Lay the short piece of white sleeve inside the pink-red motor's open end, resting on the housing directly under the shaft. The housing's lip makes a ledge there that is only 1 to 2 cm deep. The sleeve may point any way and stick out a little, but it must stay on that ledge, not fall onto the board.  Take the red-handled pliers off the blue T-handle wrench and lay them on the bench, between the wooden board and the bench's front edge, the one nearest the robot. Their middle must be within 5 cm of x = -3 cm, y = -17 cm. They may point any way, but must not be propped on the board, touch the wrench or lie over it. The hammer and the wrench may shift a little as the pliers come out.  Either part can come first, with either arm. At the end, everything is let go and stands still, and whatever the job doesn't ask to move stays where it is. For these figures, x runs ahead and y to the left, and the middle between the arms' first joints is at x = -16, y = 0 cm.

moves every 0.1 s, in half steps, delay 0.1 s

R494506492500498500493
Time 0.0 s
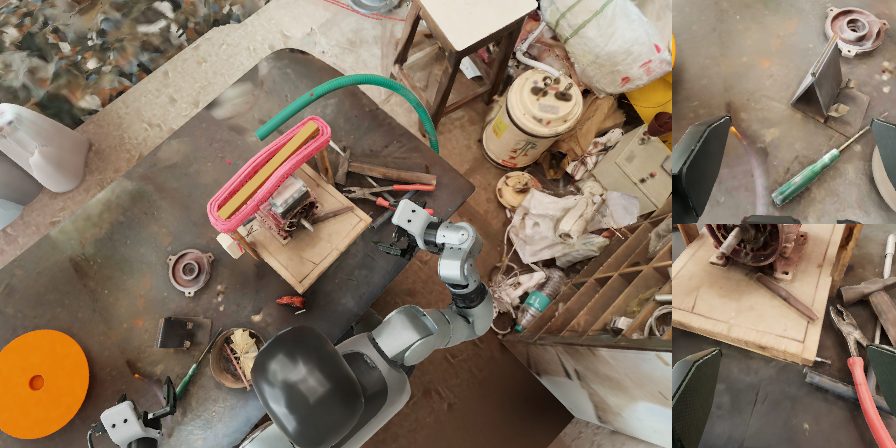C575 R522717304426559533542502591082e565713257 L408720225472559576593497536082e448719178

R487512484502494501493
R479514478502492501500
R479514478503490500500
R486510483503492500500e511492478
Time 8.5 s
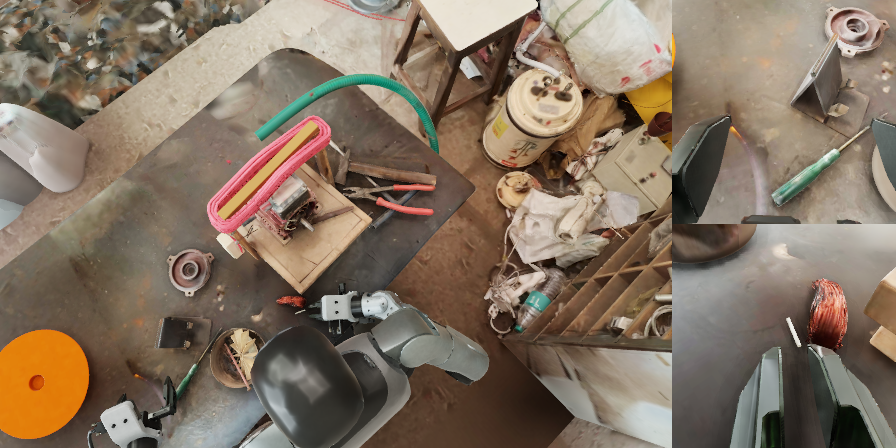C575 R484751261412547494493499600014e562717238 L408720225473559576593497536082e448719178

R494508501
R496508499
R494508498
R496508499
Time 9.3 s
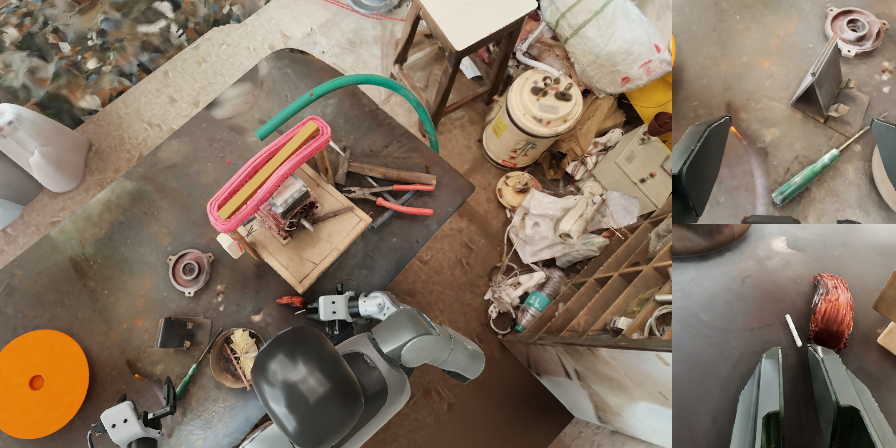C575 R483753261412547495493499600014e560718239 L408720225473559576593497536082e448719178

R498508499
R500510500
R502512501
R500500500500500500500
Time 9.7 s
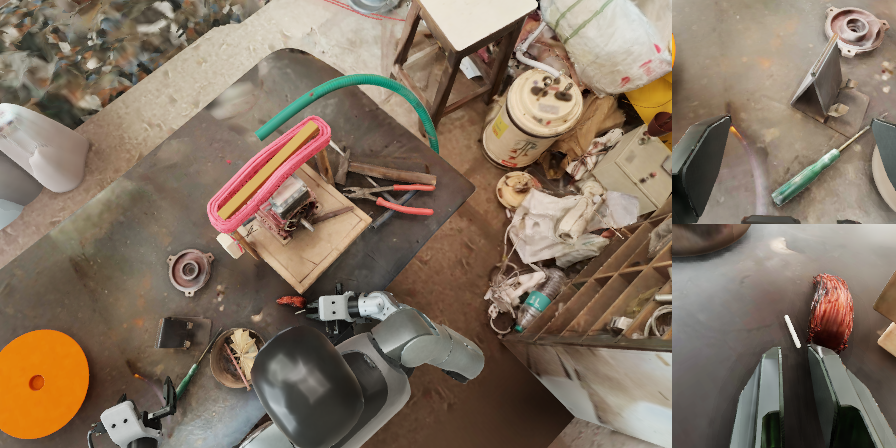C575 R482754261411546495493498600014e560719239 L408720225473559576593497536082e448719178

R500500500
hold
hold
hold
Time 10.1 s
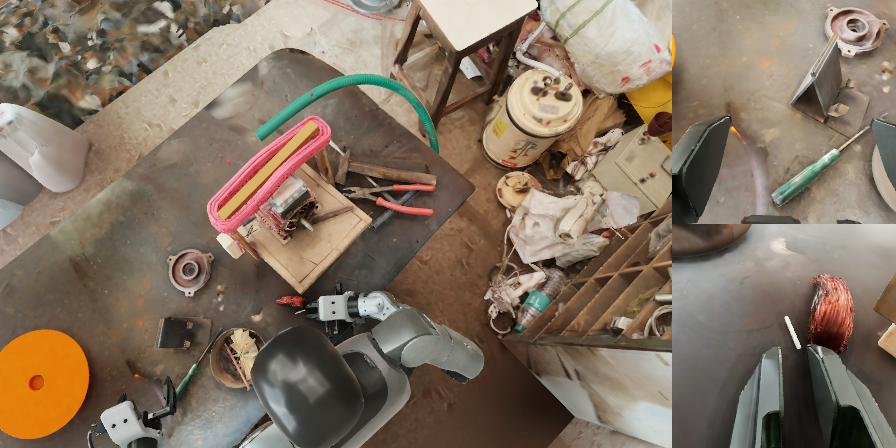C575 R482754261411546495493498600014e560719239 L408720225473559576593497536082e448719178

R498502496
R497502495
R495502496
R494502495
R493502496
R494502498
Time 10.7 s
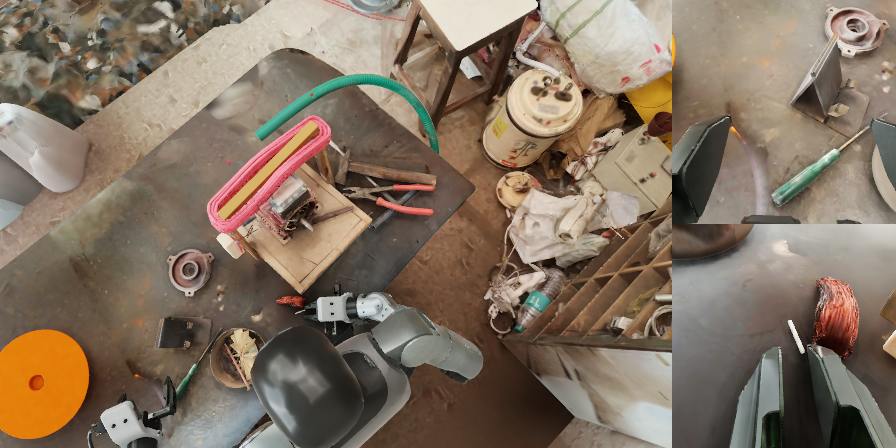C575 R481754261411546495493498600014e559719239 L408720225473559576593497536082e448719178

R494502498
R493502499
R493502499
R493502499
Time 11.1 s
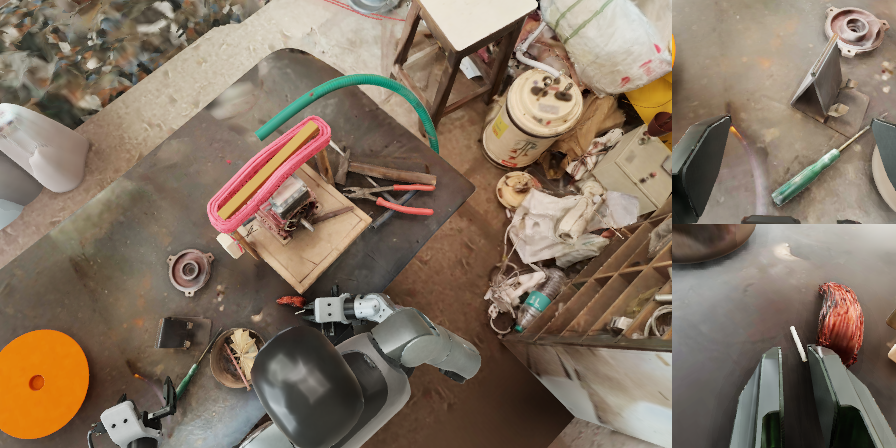C575 R480754260411546495493498600014e559720239 L408720225473559576593497536082e448719178

R493502499
R493502499
R496502499
hold
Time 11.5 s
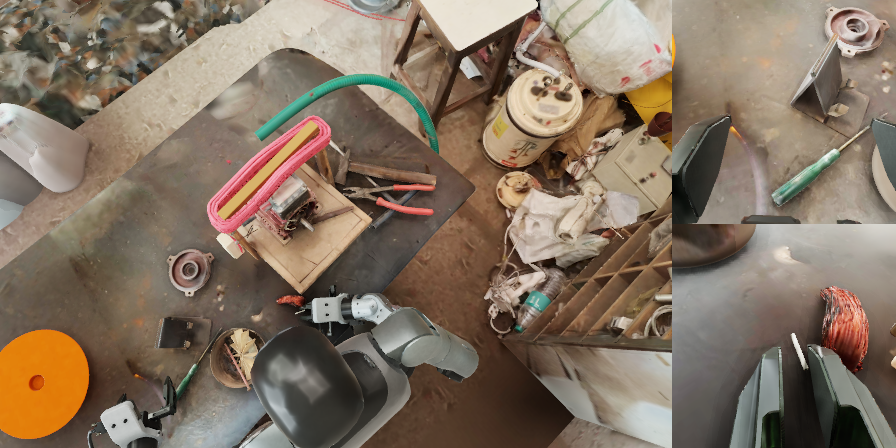C575 R479754260411546495493498600014e558721239 L408720225473559576593497536082e448719178

hold
hold
R500502500500500500495
R500502500500500500495
R502500501500500500494
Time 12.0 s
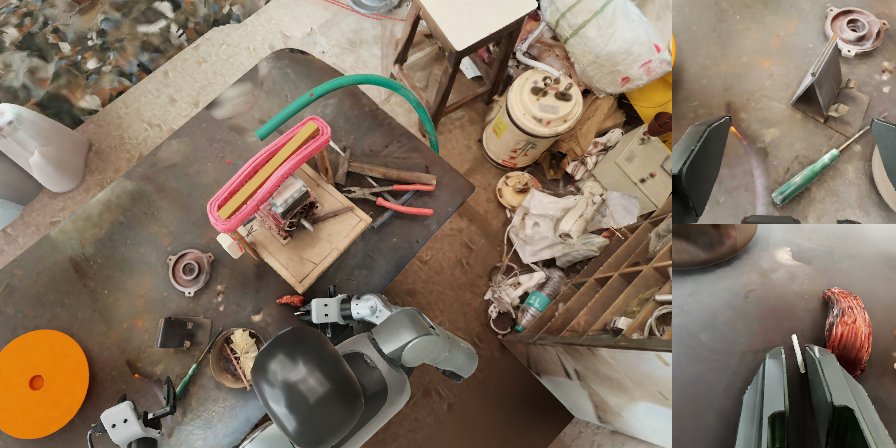C575 R478754260411546495493498600009e558721239 L408720225473559576593497536082e448719178

R500500500500500500495
hold
hold
hold
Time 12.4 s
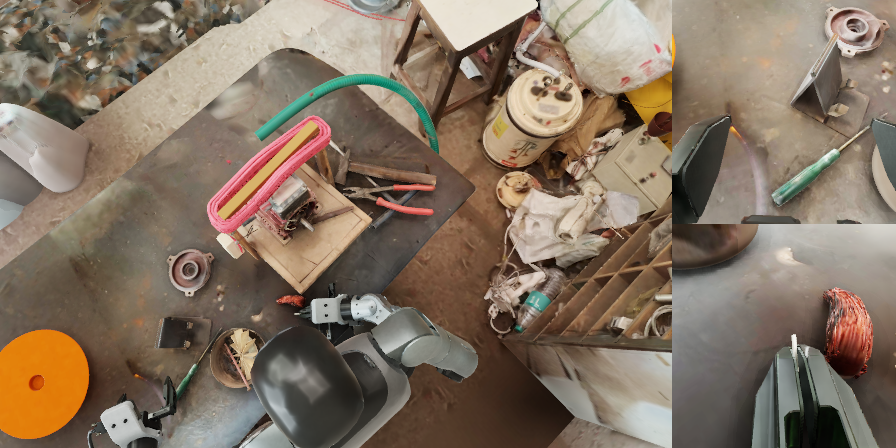C575 R478754260411546495493498600002e558721239 L408720225473559576593497536082e448719178

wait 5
R504478498
R508454496
R523426519500500500500
R541416544500502500500
R537436546500504500500
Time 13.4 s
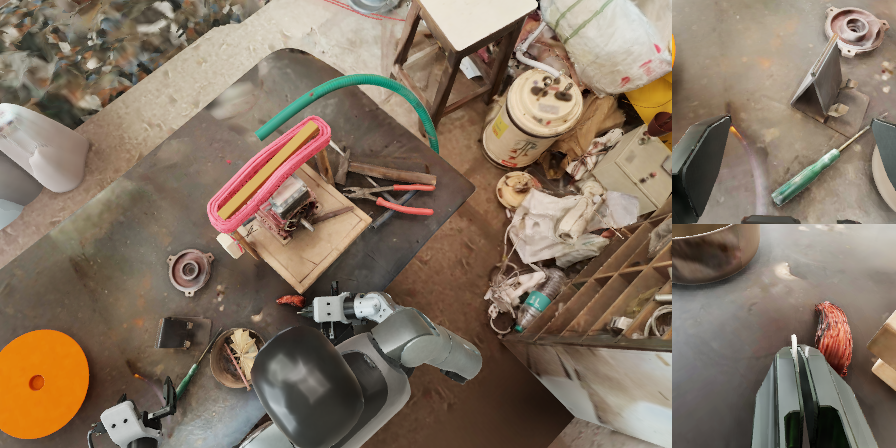C575 R481746262412547495494498600002e559719239 L408720225473559576593497536082e448719178

R525458533
R518476525499504502500
R517478524
R514476524499504502500
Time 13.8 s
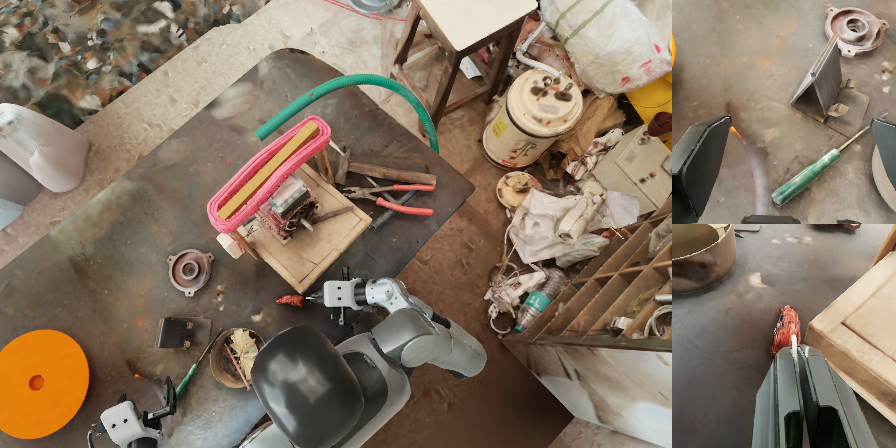C575 R486740268412548498497499600002e562718241 L408720225473559576593497536082e448719178

R514474524
R512470523
R506472518502502504500
R505476519503502505500e518482525
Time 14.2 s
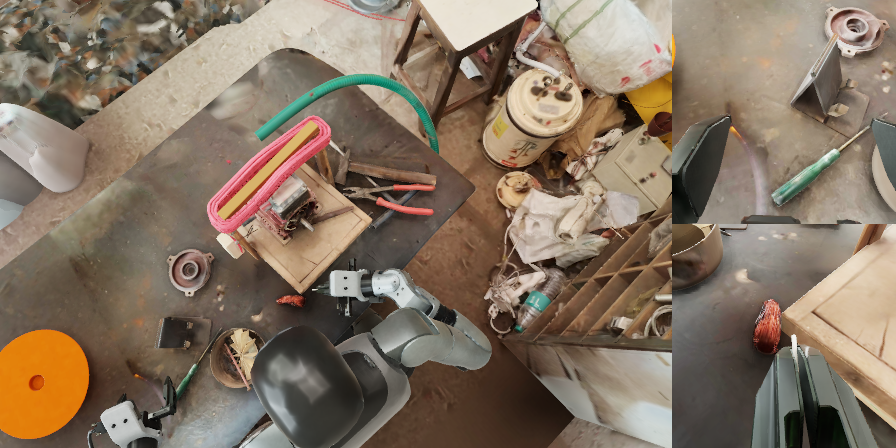C575 R489738273413549499499500600002e564716244 L408720225473559576593497536082e448719178

R505478522502504504500
R507480529502506504500
R510488534502506501500
R513492534502506501500
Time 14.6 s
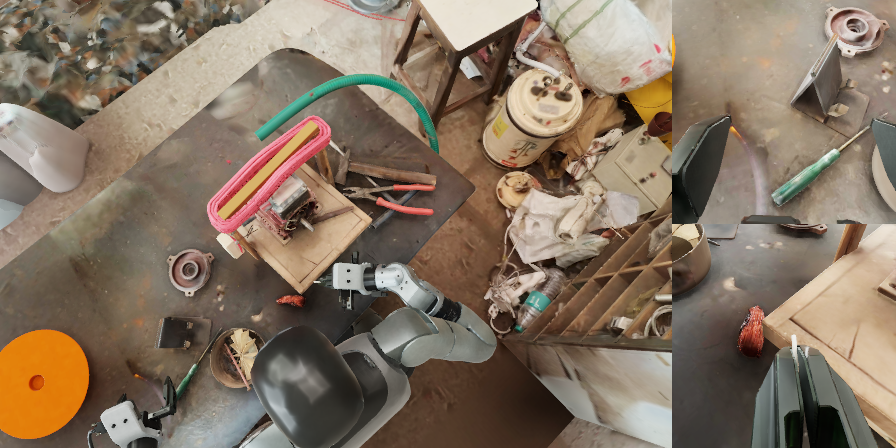C575 R490735277412547502502499600002e565714247 L408720225473559576593497536082e448719178

R513494534500506500500
R512492536500506500500e508488519
R510492529e510486519
R510494532500506503500
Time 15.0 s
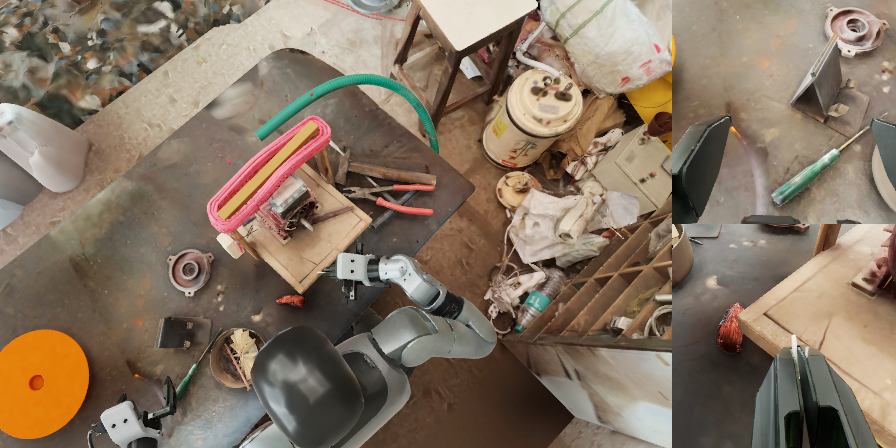C575 R492734281413549504504500600002e566714250 L408720225473559576593497536082e448719178

R510490534502508504500
R512490539502508501500
R512490539502508501500
R512494539500508500500
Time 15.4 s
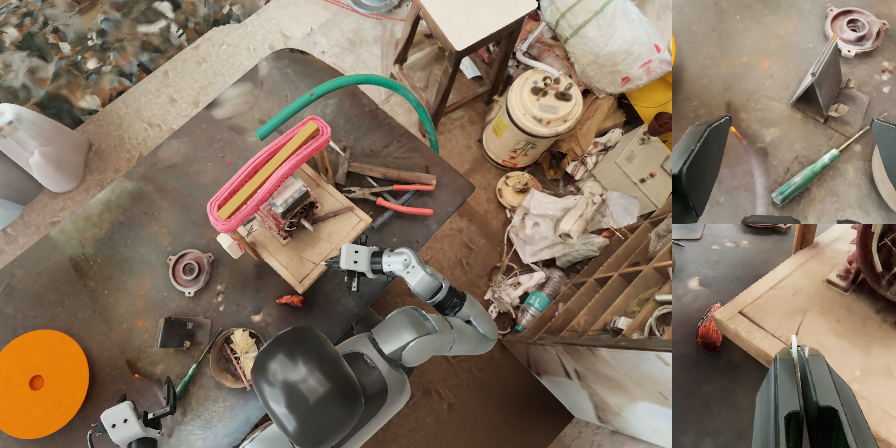C575 R494734286413548507508500600002e566713252 L408720225473559576593497536082e448719178

R512494539502508501500
R514492540502508501500e506488518
R512492533502506501500e507486516
R506490534502506501500
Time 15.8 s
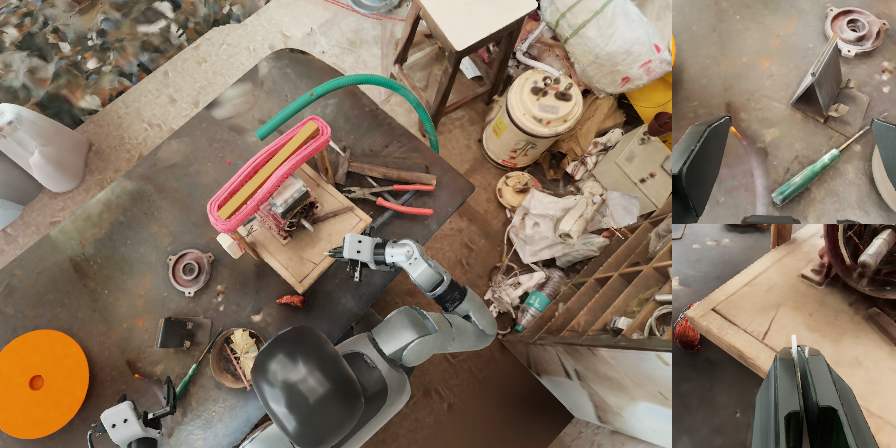C575 R496734292413549510512500599002e566713254 L408720225473559576593497536082e448719178

R505490538503508503500
R504490542502510501500
R506492543502510501500
R506492543502508501500
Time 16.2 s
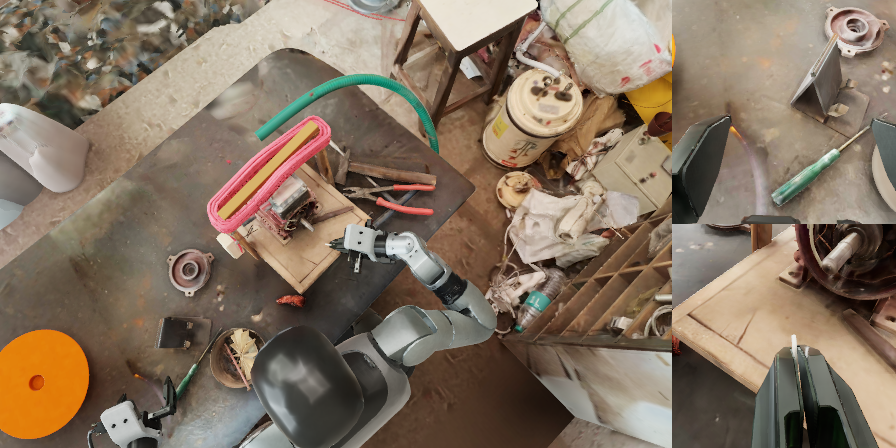C575 R496733297413548513515500599002e566712257 L408720225473559576593497536082e448719178

R506492543502508501500
R505490541502508501500
R506490531502506501500
R497492523
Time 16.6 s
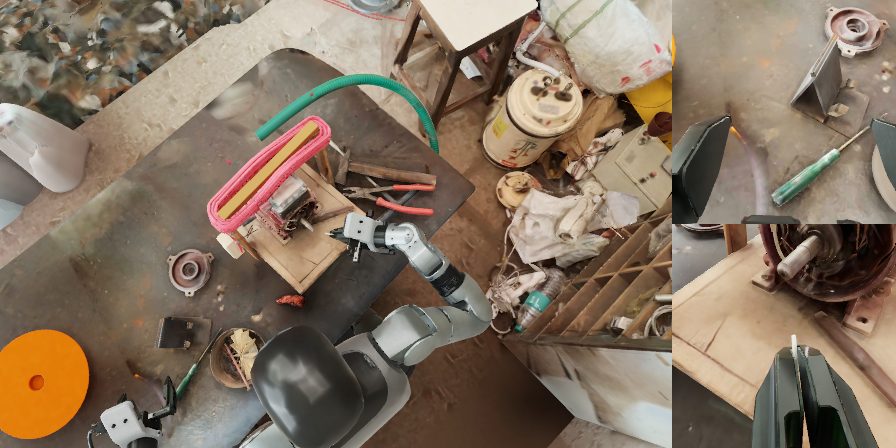C575 R496733302414548517519501598002e564713261 L408720225473559576593497536082e448719178

R488492518
R484494516
R486496514
R487496515
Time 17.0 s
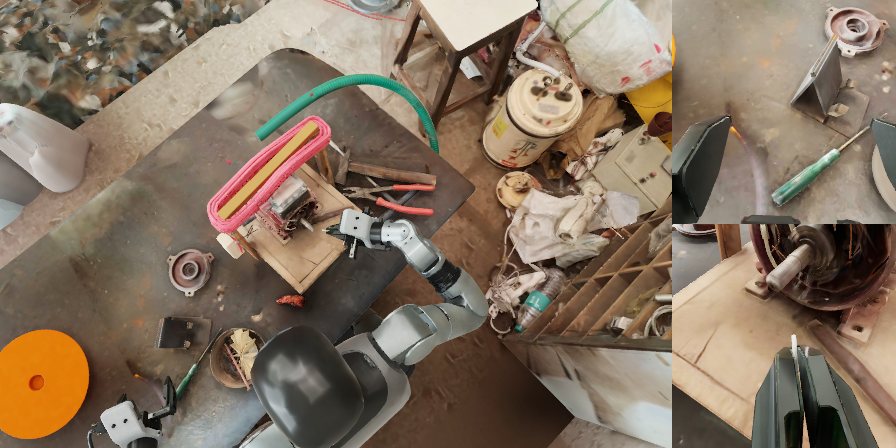C575 R494733304414548517519501598002e563714263 L408720225473559576593497536082e448719178

R489496514
R490496515
R491494514
R493494515
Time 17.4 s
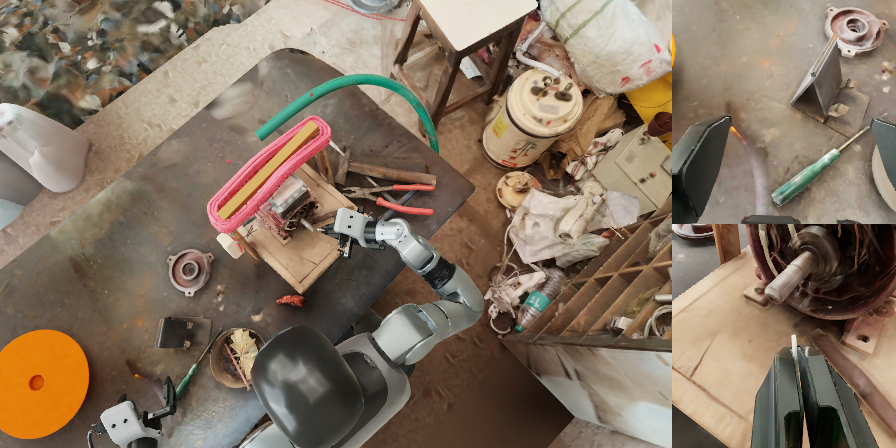C575 R491734304414548516519501598002e561715265 L408720225473559576593497536082e448719178

R493492515
R493492515
R496492515
R496492515
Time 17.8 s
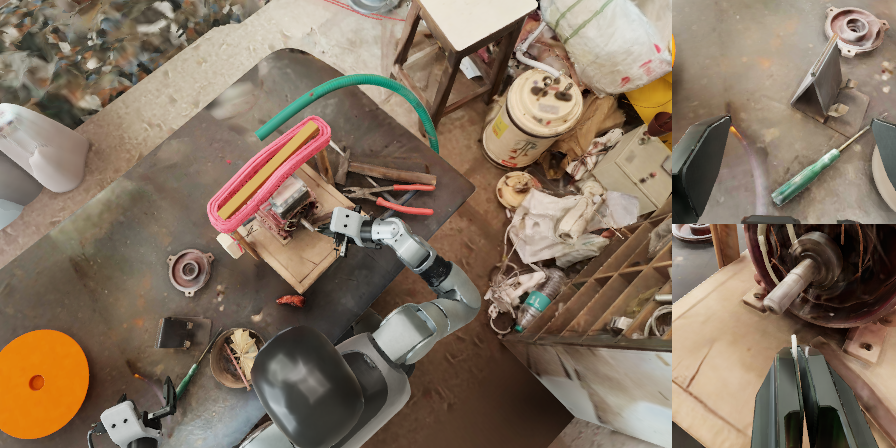C575 R489734305414548516519502598002e560715266 L408720225473559576593497536082e448719178

R496492515504504501500
R493492515504504501500
R493492515
R493492515
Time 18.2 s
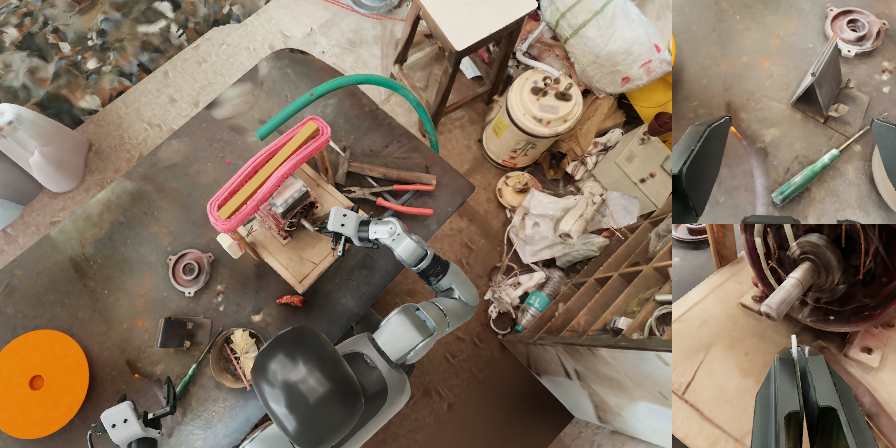C575 R488735305414548516520502598002e559715267 L408720225473559576593497536082e448719178

R496492515
R496492515
R496492515
R496492515
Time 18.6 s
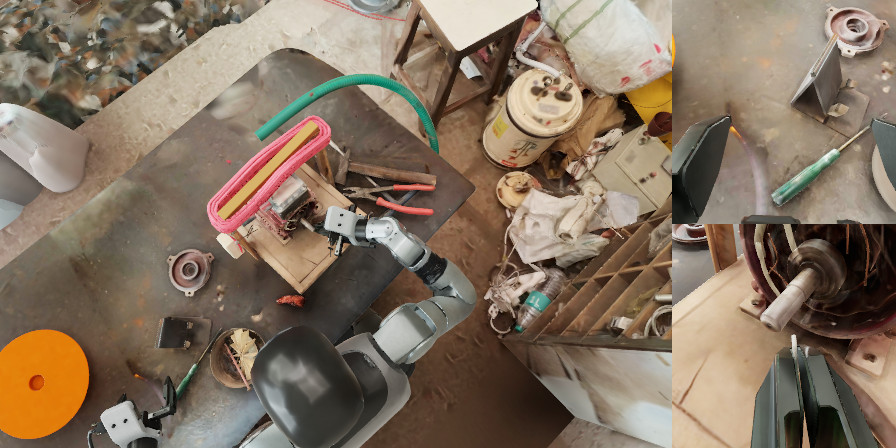C575 R486735305414549516519502598002e558716268 L408720225473559576593497536082e448719178

R499490514
R501490514
R503490513
R503488513
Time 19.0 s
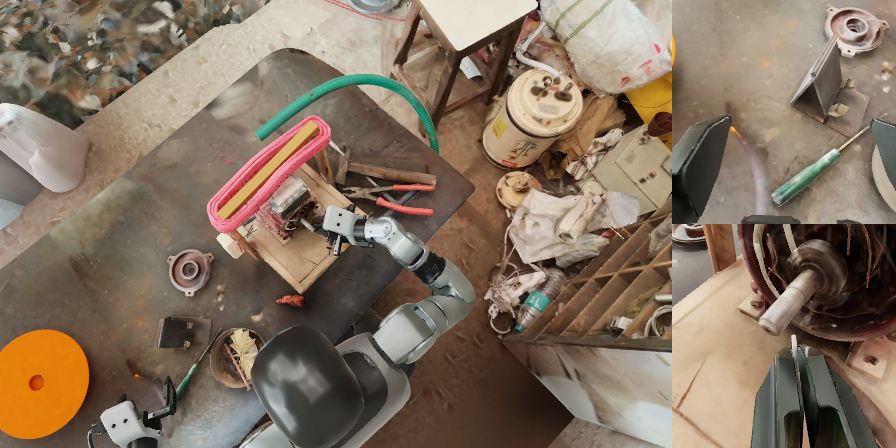C575 R486735306414549516520502598002e558716268 L408720225473559576593497536082e448719178

R503488513
R503488513
R503488513
R503488513
R503488513
R501490511
R499494507
R499496504
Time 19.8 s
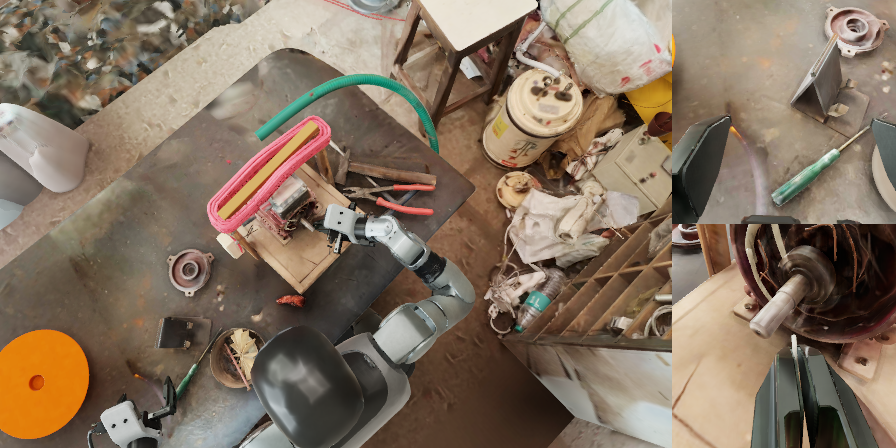C575 R486734307414548518521501598002e558716269 L408720225473559576593497536082e448719178

R499496502
R499496502
R499496502
R499496502
R500496503
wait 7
R496502502
R493502502
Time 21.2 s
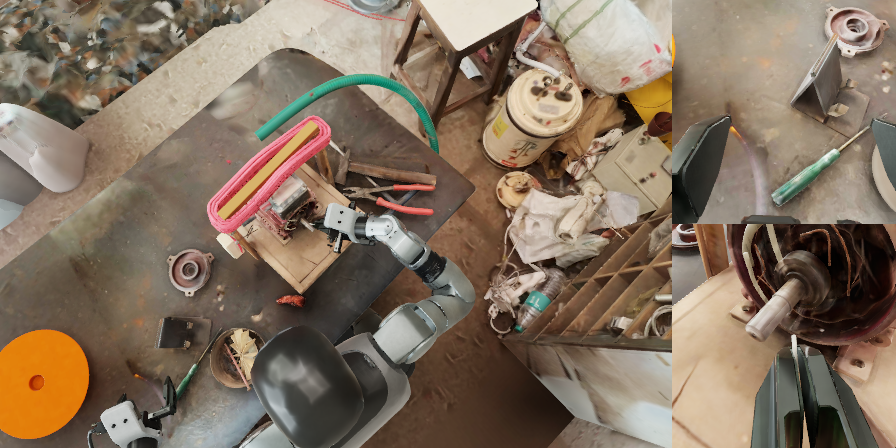C575 R486734307414548519521500598002e558716269 L408720225473559576593497536082e448719178

R492504501
R493506502
R493508502
R495508503
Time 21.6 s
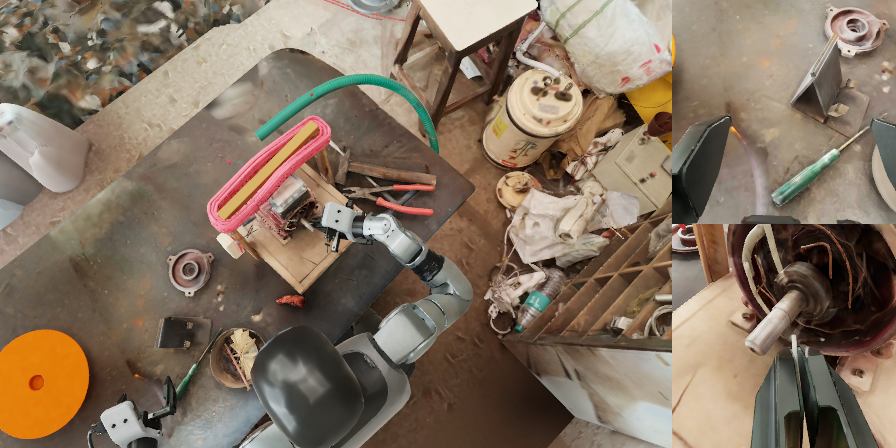C575 R485733308413547518520500598002e557716270 L408720225473559576593497536082e448719178

R493508502
R493508502
R493508502
R494508501
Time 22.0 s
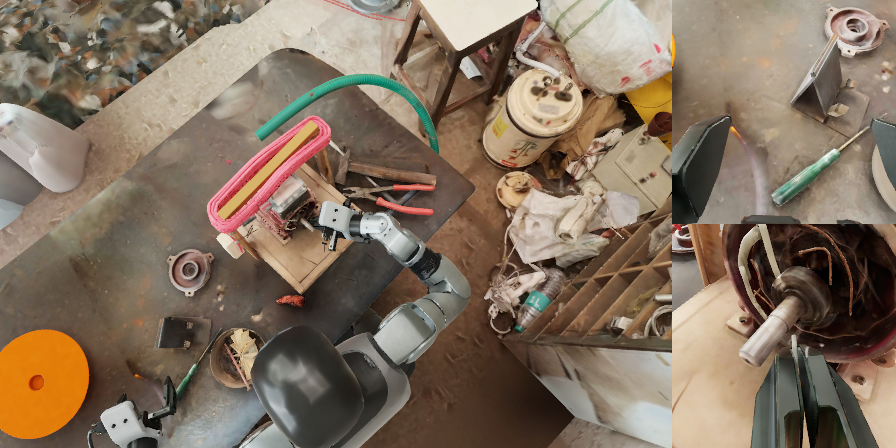C575 R483734308414547518520499598002e556716271 L408720225473559576593497536082e448719178

R494508501
R493508502
R493508502
R493508502
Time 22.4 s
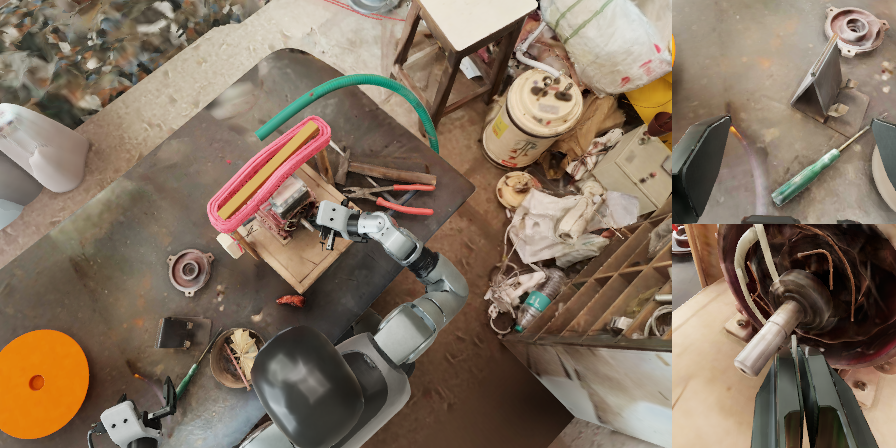C575 R482734309414547518520499598002e555717272 L408720225473559576593497536082e448719178

R494506501
R492506501
R492506501
R492508501
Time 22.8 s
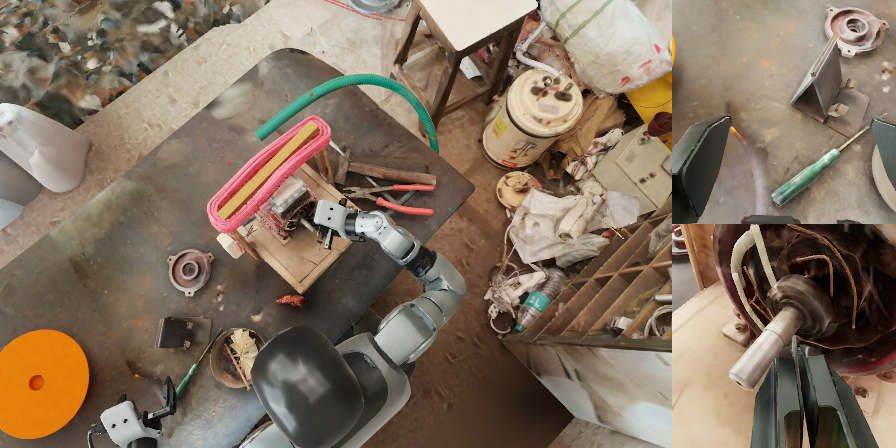C575 R481734309414547518520499598002e554717272 L408720225473559576593497536082e448719178

R493508502
R493508502
R493508502
R493508499
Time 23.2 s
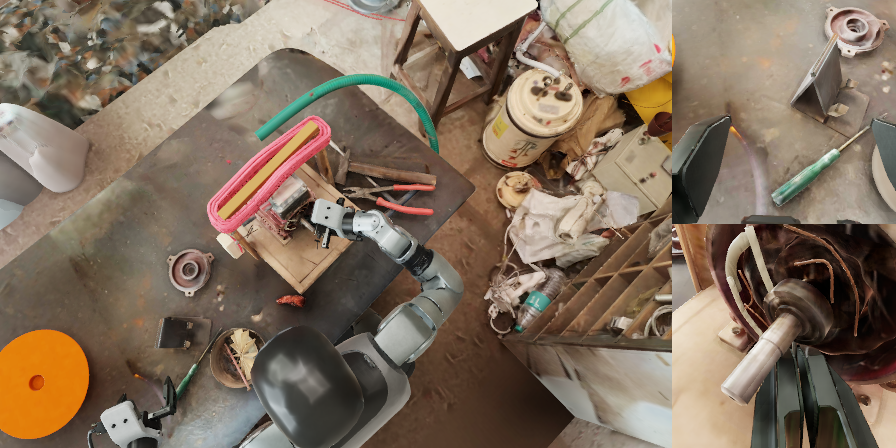C575 R480735310414547518521500598002e553717273 L408720225473559576593497536082e448719178

R493508499
R494506501
R494508501
R496508499
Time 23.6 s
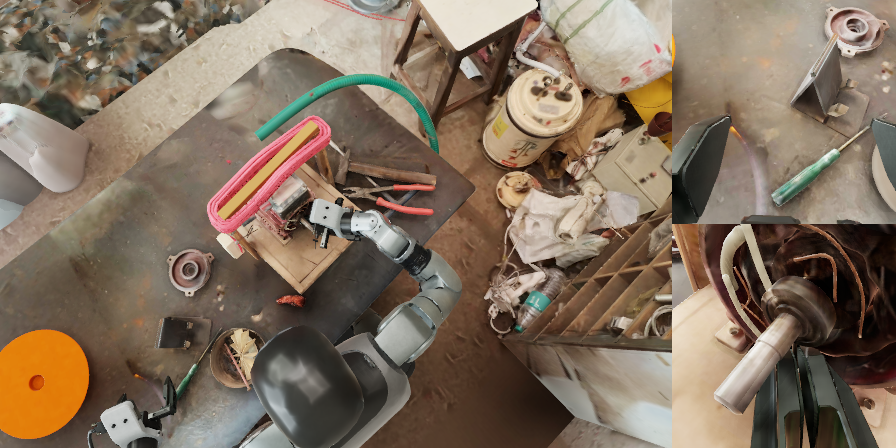C575 R479736310414548518521500598002e552718273 L408720225473559576593497536082e448719178

R496510499
R496508499
R497508497
R498508499
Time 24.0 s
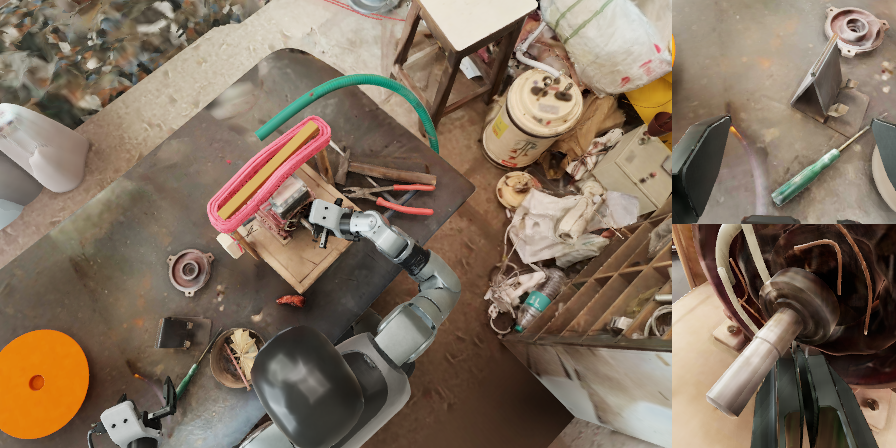C575 R479737310414548518521500598002e552718273 L408720225473559576593497536082e448719178

R498508499
R498510499
R498512496
R500512497
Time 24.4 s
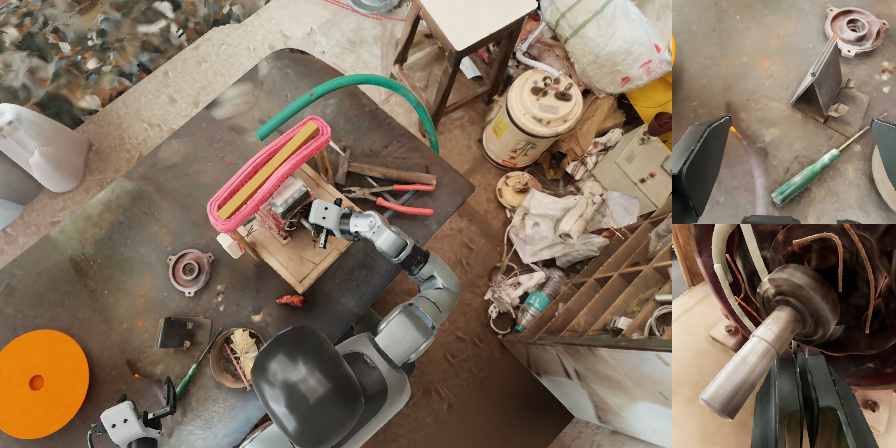C575 R478738310414547518521499598002e551718273 L408720225473559576593497536082e448719178

R500512497
R500500500500500500500
hold
hold
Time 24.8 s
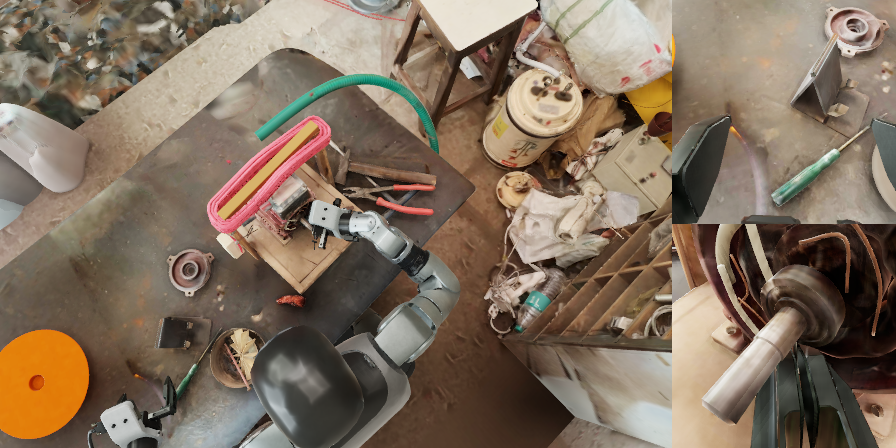C575 R478738310413546518520499598002e551719273 L408720225473559576593497536082e448719178

hold
R500502500500500500509
R500502500500500500509
R500502500500500500506
R502502504
R502504504
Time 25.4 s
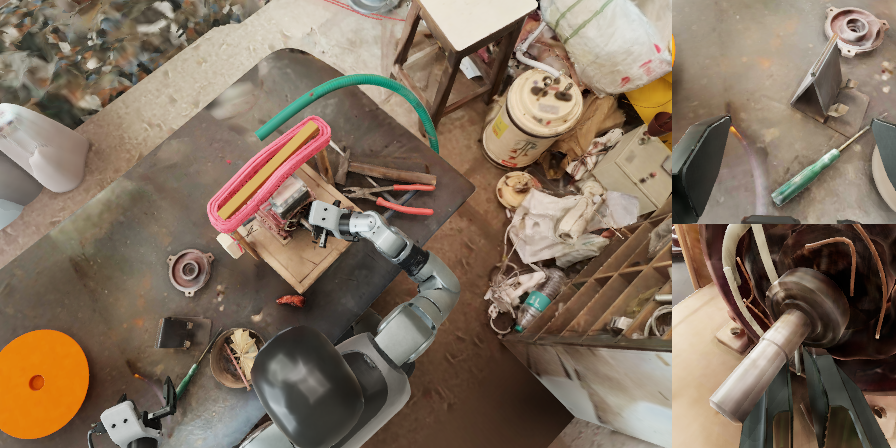C575 R478738310413546517519500598008e551719273 L408720225473559576593497536082e448719178

R502504504
R502504504
R502504504
R502504504
R502504504
R502504504
R502502501
R502504501
R502504501
R513498500
R523494498
R532490495
R532488493
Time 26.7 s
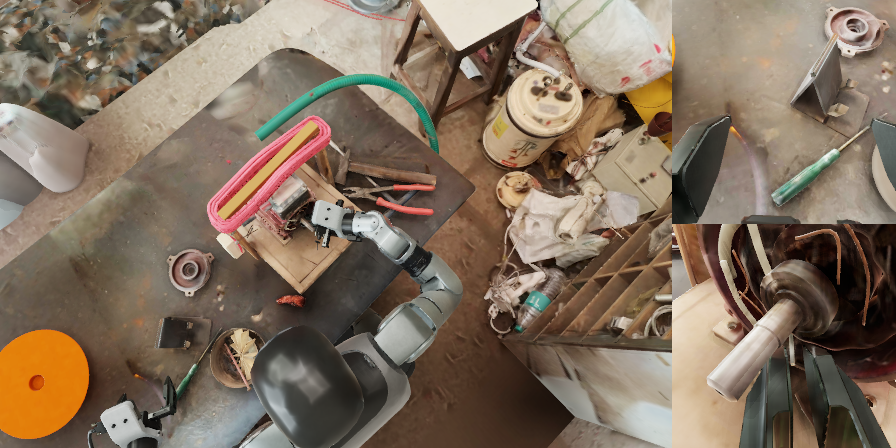C575 R480737310413546519520499598008e553718272 L408720225473559576593497536082e448719178

R522486489
R519482490
R522482489499498502500
R528484492
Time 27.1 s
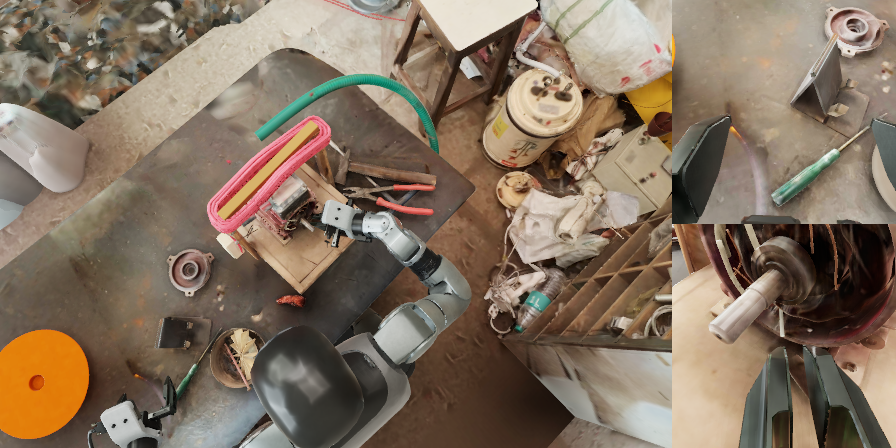C575 R486736310415548520522498597008e557716270 L408720225473559576593497536082e448719178

R526482490498498499500
R528484492
R526482490
R528484492497498500500
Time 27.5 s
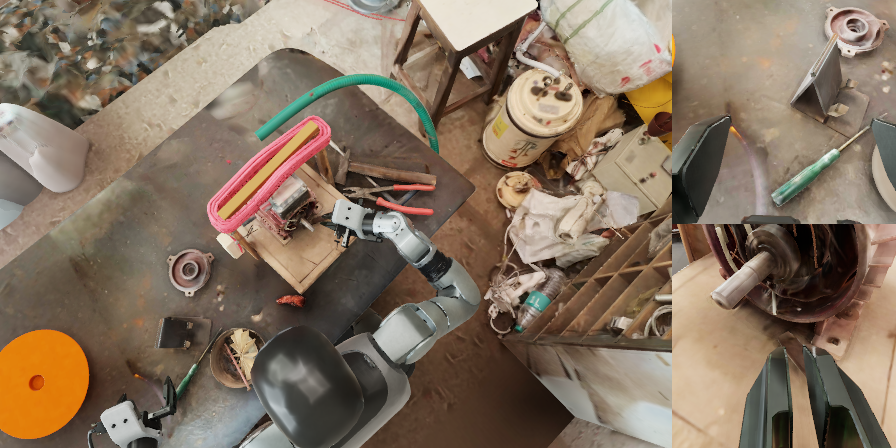C575 R492735310416550521524498597008e560714268 L408720225473559576593497536082e448719178

R524482493
R523486498497498497510
R524490502495500493510
R528494507495502491506
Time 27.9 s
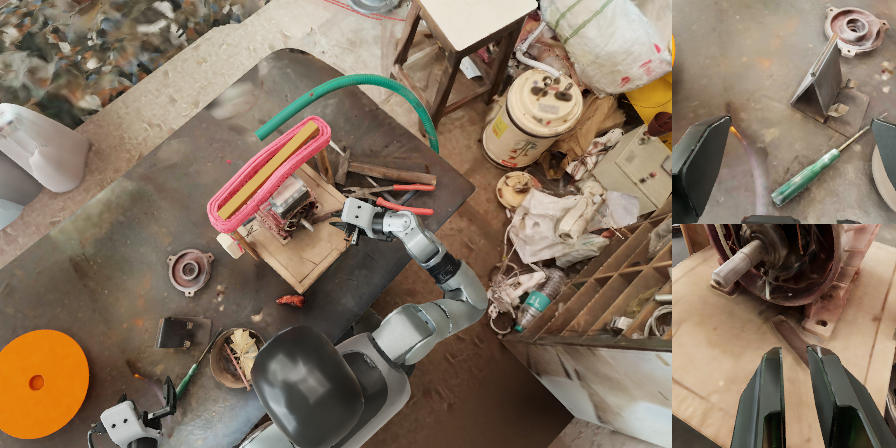C575 R497733311417552522524498597015e563712266 L408720225473559576593497536082e448719178

R531498507495504491500
R531498510495504491500
R529496508493502489500
R531496510492502491500
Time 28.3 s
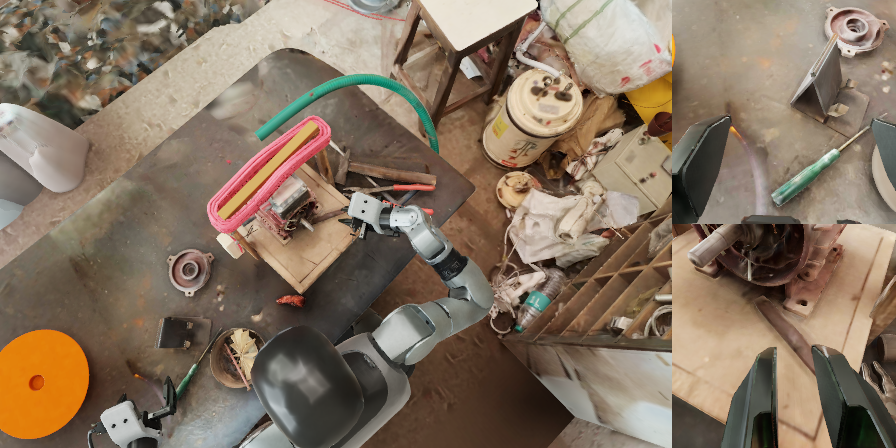C575 R502733313422558523527498596019e564709267 L408720225473559576593497536082e448719178

R522498505494502495500
R522498505494504495508
R523498506495504493508
R528498510493504489500
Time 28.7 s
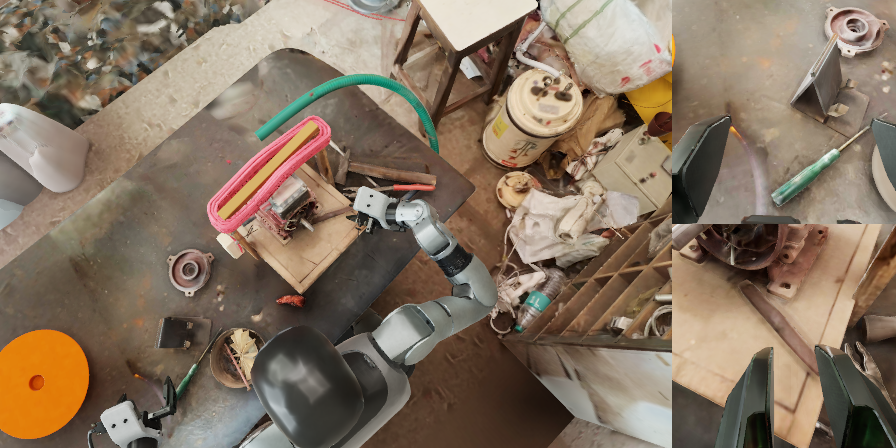C575 R507732315425562524529499596024e565706268 L408720225473559576593497536082e448719178

R530498511493504489500
R531498513493504489500
R531498510495504491500
R532498511495504491500
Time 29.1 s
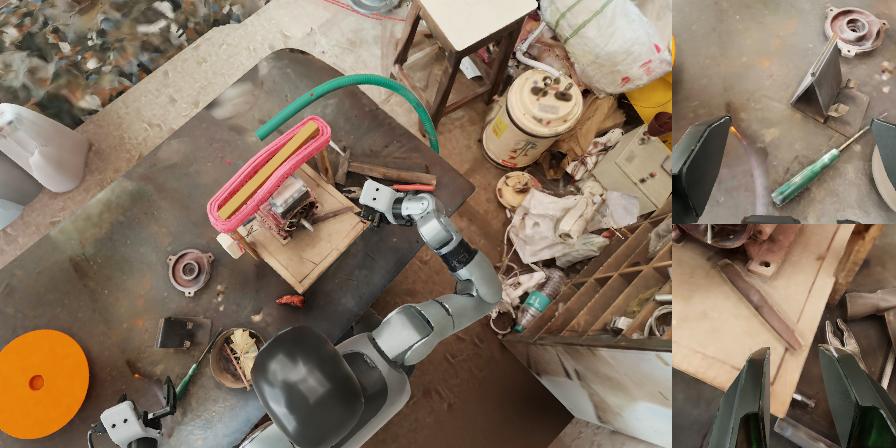C575 R512732317431568524532499595026e566703270 L408720225473559576593497536082e448719178

R531500513495504491508
R531502515495504491508
R531504515496506489500
R533504514496506489500
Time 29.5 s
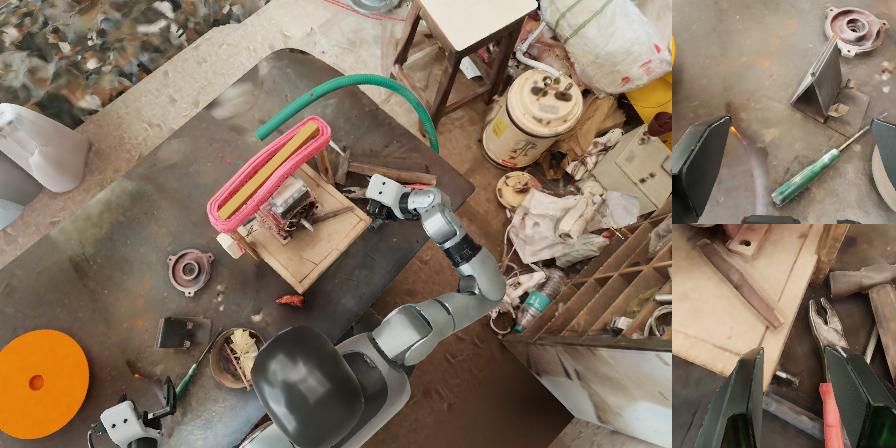C575 R517733320436573524535500594034e567700271 L408720225473559576593497536082e448719178

R531504513496504489500
R530504514496504489500
R527504512496504492500
R522504508497502495500
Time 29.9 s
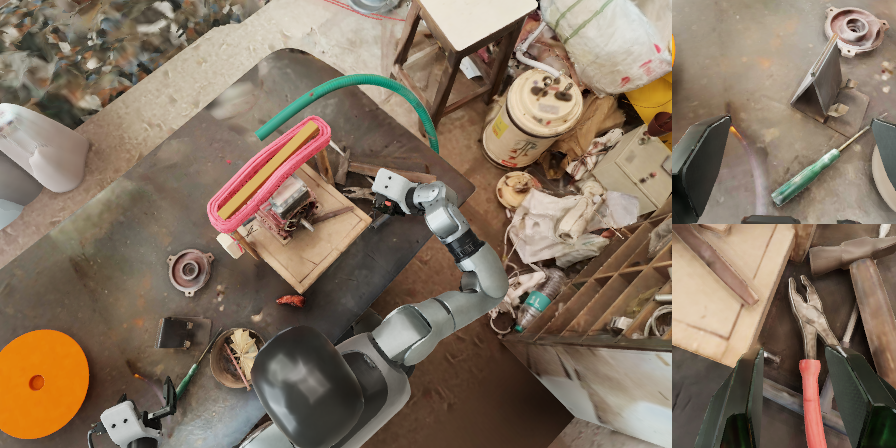C575 R522734322441577525538500592034e567698272 L408720225473559576593497536082e448719178

R513508506
R507512504
R506514502
R504514501
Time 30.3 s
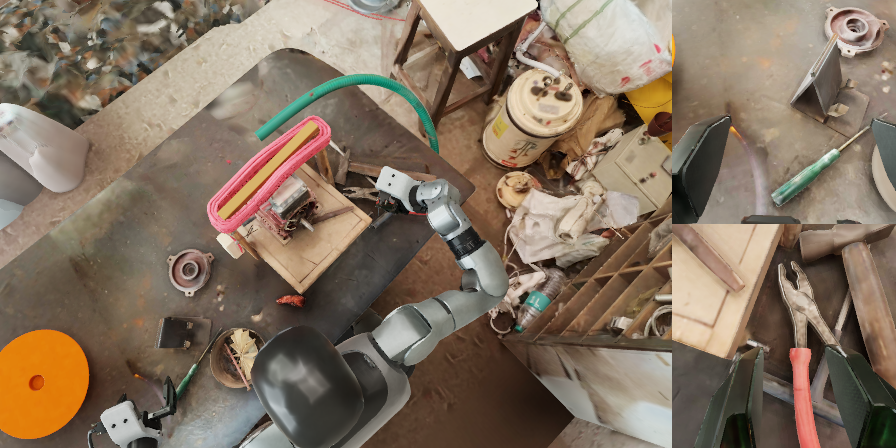C575 R524736323443579524539500592034e567697272 L408720225473559576593497536082e448719178

R504512501498500499500
R502510501
R503510503
R503508503
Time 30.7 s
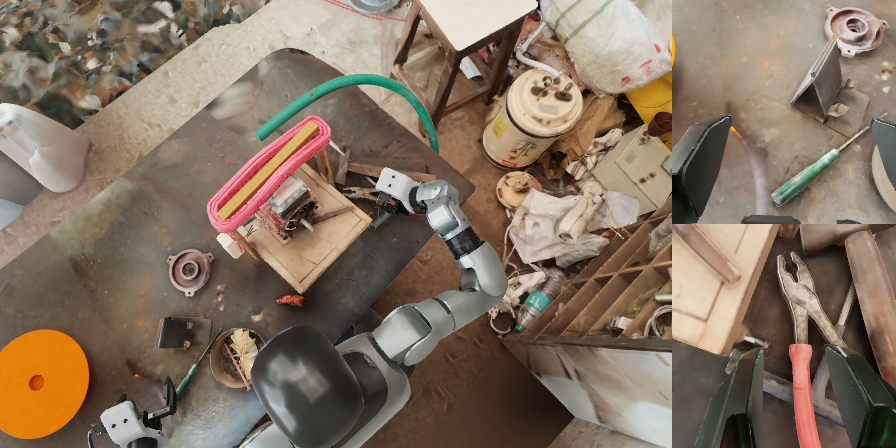C575 R525738324444579524539500592034e567698272 L408720225473559576593497536082e448719178

R504508501
R503508500
R502508501
R502506501
